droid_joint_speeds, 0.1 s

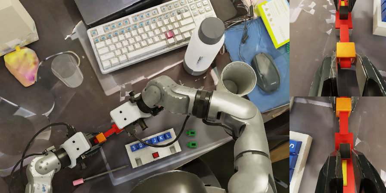R joints -59 -28 62 10 16 25 52, 244 38 35, -14 59 -79, 97 26 2, 14. L joints -10 54 -24 12 -23 -12 -54, 223 117 17, 21 -84 -51, -97 -25 1, 22. Camera 108 26 984, 19 -6 -98, -30 -95 0

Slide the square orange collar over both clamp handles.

[0.01, 0.01, 0.01, 0.03, -0.01, -0.03, 0.00, 1.00, -0.04, -0.04, -0.04, -0.08, 0.03, 0.11, 0.07, 0.88]
